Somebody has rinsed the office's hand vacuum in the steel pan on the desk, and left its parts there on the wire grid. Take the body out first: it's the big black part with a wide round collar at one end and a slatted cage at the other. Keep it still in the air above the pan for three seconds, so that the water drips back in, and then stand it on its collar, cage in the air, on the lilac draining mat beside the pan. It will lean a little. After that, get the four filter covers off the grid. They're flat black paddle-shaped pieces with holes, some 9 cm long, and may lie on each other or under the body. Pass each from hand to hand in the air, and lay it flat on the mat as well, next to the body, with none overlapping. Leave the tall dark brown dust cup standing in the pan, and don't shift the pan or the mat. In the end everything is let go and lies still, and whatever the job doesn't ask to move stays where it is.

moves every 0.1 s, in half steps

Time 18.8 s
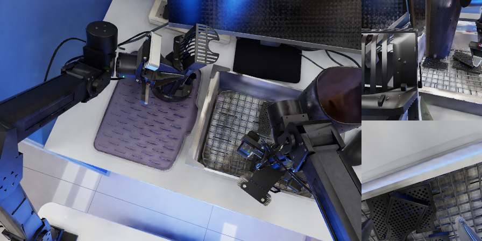C573 R553676280498600497419501558088 L502655331598520494494500400012

R502500492
R502500494
hold
hold
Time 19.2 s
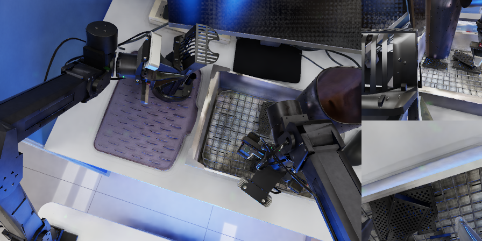C573 R553676280498600496418501558088 L502655331598520494494500400012

hold
L500502502498498500519
L500502502498498500519
L502498500500500500514
L508488494504504496500
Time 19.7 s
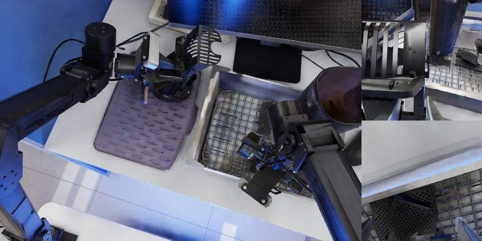C573 R553676279499600495418502558088 L501657332598521497497497400029

L506488494504504496500
L506488496504504496500
L506490496504504498500
L496490496
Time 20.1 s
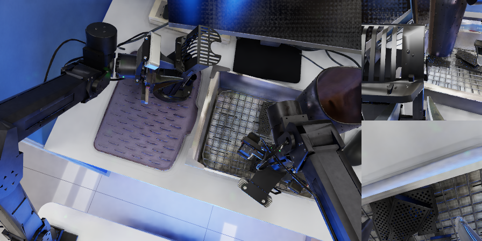C573 R553676279499600495418502558088 L501656332598521496496498400029

L486490499
R508514510496502502500 L470490499
R517528519492502502500 L458486500
R513542516492502502500 L452486498
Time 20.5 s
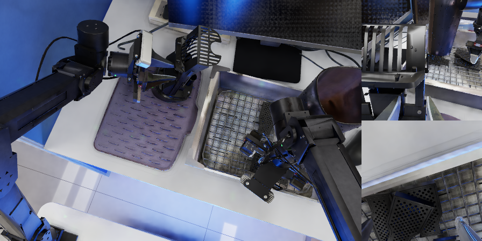C573 R555680281499600492419503559088 L496655333598521496496498400029

R500544506 L450488498
R494534502 L458488496
R494528504 L466490495
R494516504 L482490495
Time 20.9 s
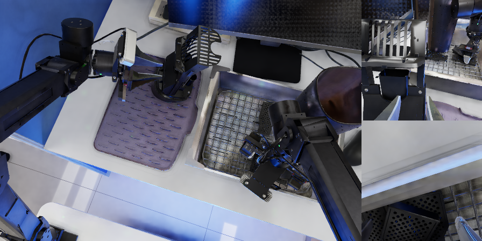C573 R556685281499600491419504559088 L488654333598521496497498400029

R494508502 L492492496
R494504502500500504460 L498492496
R494504502500500504460 L500490496
R494502502500498502462 L500490496
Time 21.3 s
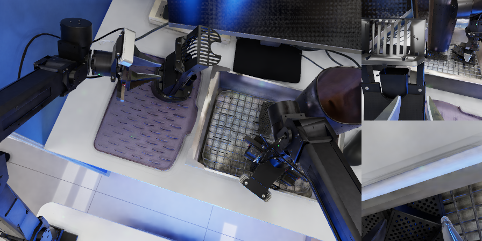C573 R555686281498600491419504559058 L488654333598521496496498400029

R496502502500500502479 L500490496
R496502502500500502479 L498494498
R496502502500500502479
R492474506504504504490 L502502494496500498500
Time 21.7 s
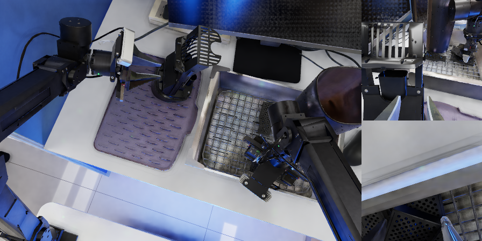C573 R555685282497600491419503559058 L488653332598520495495498400029

R486444509506510504490 L506506488492498496500
R488438506506512502490 L506508488490498496500
R478452507510522506490 L507506486490498494506
R468470509512532510490 L507508482488496494506
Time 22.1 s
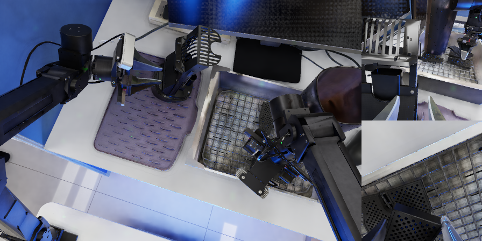C573 R551677284493600497425497566058 L489655329598517495497492400033

R461476516517538513490 L509506478486496495506
R459476522519538515490 L509504478486498495500
R459474522519538517490 L505504480488496494500
R457474522517538521490 L505504478488496494500
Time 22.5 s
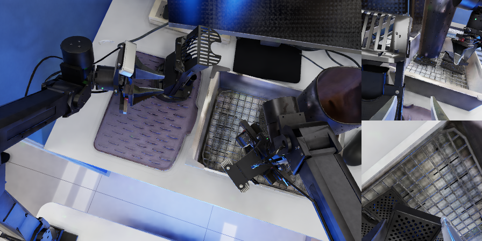C573 R544674286484598510442483580057 L490656324599513495497484401037

R455472522515538523490 L505500478488498494505
R455470524515538525490 L503500478488498494505
R453468524515536527490 L501500476488498494505
R453468524513536530490 L503500476488498494500
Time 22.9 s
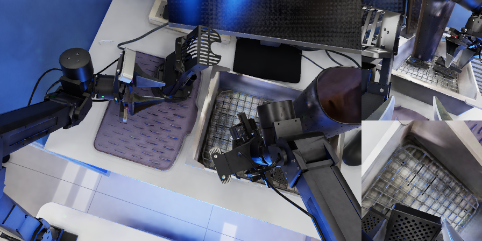C573 R535670290473594522464469588057 L490656319599510495497476403043

R453466524511534532490 L503498476490498494500
R453462524511532534490 L501498476490498494500
R453460524509528536490 L499498476490498494500
R451458524509526538490 L499498478490498494500
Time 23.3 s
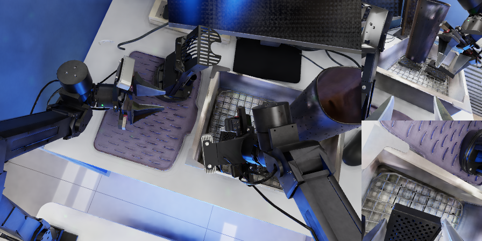C573 R527665293460586532488460591057 L490656314600506494496469405043

R451458524508524540490 L499496478492498494505
R451456526508524542490 L499496478492500496505
R453454528508520544490 L499496478492500496505
R453452528506516544490 L499498478490498496500
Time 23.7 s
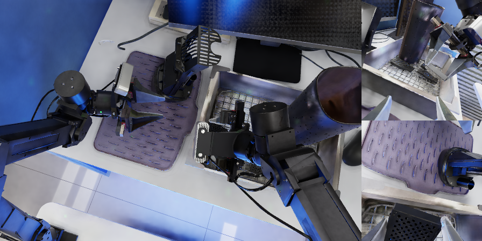C573 R518660296446574540510458590057 L490656309600503493494464407049

R455450530506512546490 L499498480492498496500
R457450530506510546490 L497496482492498496500
R461452532506506546490 L497496482492498496500
R463454533506504546490 L497496482494498496500
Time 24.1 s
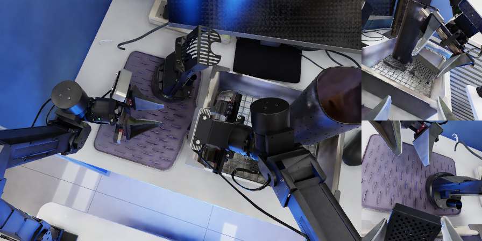C573 R510653301430556544526462589057 L490655305600500491492460409050

R467456533504504546490 L499496484494498496500
R471454531502502546490 L497496486494498496500
R473454529500500546490 L497496486494498496500
R477454525498498546490 L498496488494498496500
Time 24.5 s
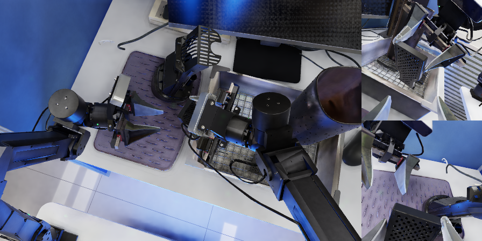C573 R505648306418536544536472589057 L489654302600498491491457410050

R481456521496498546490 L498496488496498498505
R485458517494496546490 L498498490496498498505
R488460510492492544490 L500500492
R490462506492490542490 L500500492496498498500
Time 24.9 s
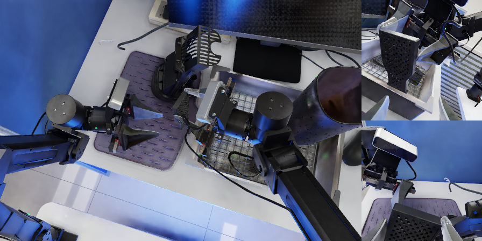C573 R502644309409515540538489592057 L489654299599497490490455411054

R494466500490486540490 L500500494
R498470494487484539490 L498498496496498498500
R501476484485480535490 L498500496
R505480480485480531490 L500500498
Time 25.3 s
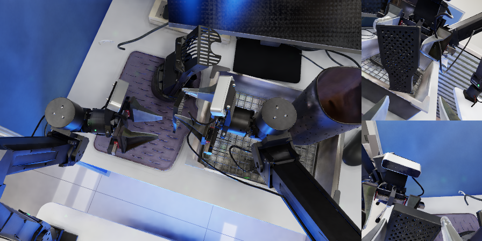C573 R501642307404497529529507596057 L489653298599497489489454412054

R505484486491486520490 L500500500
R506486488494492512490
R504490488494494510490
R506494488494492510490
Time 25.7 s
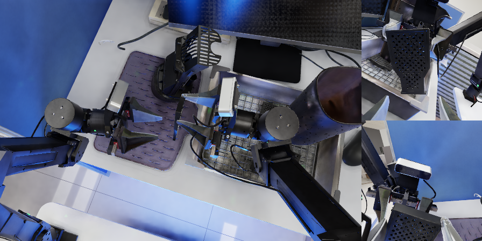C573 R501642304403491521520515597057 L488653297599496489489454412054

R506496488494492508490
R506494488494492508490 L500502502
R506492494498496506490
R504492500
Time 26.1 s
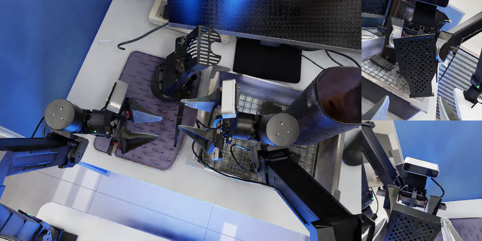C573 R502643302402489516513520597057 L488653298599496490490453412054

R504490502
R504490504
R502490504
R502490504
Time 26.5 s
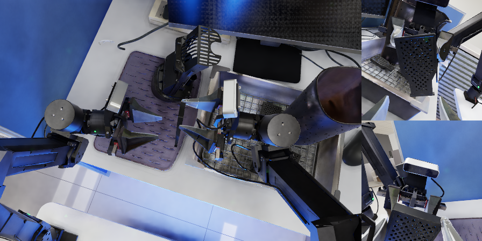C573 R502643302402488516513520597057 L488653298599496491490453412054

R502492504
R502492504
R502494504
R502496502
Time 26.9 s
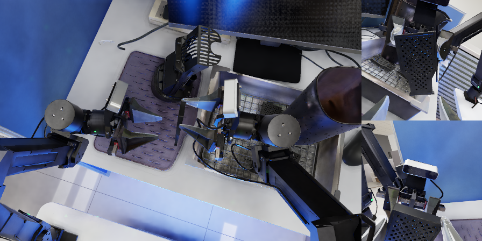C573 R502642302402488517514519597057 L488653298599496491490453412054

hold
hold
L520502495494498498500
L534502491490498496500
L538502489490498496500
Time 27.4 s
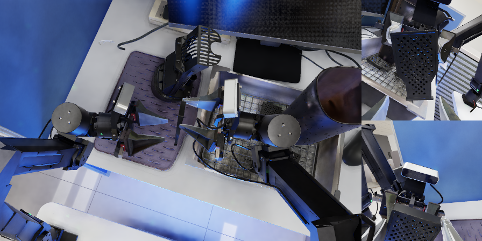C573 R502642302402488517514519597057 L493654296599495491490450414054

L522498495494496498500
L518498497496496498500
L516500497
L518500495496498498500
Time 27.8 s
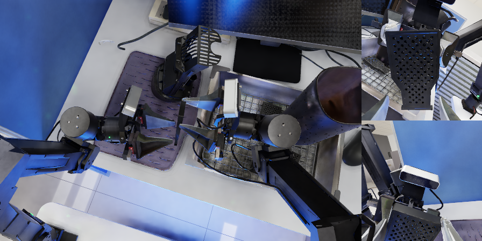C573 R502642302402488517514519597057 L496654295600494493491447415054

L516500497
L514500497496498498500
L514500497
L514498497496500498500
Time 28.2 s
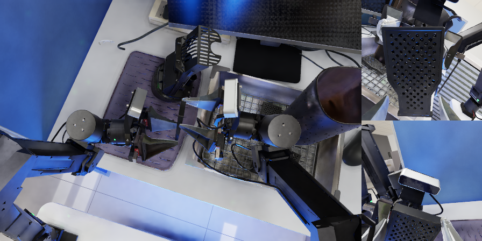C573 R502642302402488517514519597057 L499655294600493494491445417054

L512498498
L506498500
hold
L502496502502498500464
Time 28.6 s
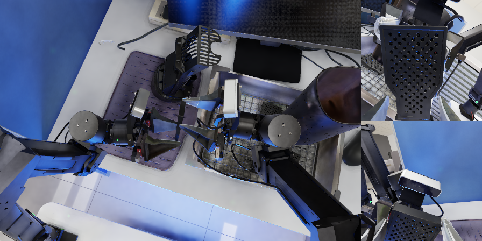C573 R502642302402488517514519597057 L500655294600492494491444418048

L500496502502498500464
L500498502500500500477
L500500502500500500482
L500498502500500500482
L500500502500500500483
L500500500
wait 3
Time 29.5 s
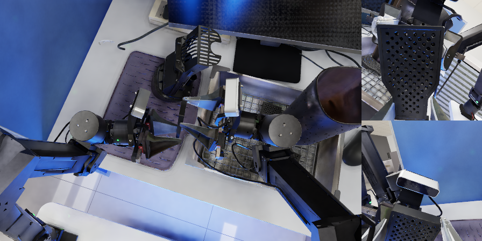C573 R503642302402487518515519597057 L501655294600492494491444418037

R498502498500500500518
R498502498500500500518
R498502500500500500514
R500500502
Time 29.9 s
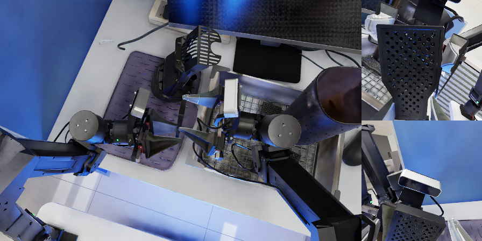C573 R502642302402488517514519597073 L500655294600492494491444418037

hold
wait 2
R520506501502506498500 L480506507500490506490
R540514500504510496500 L461512516502480512490
R520522503508514490505 L461524520505474522490
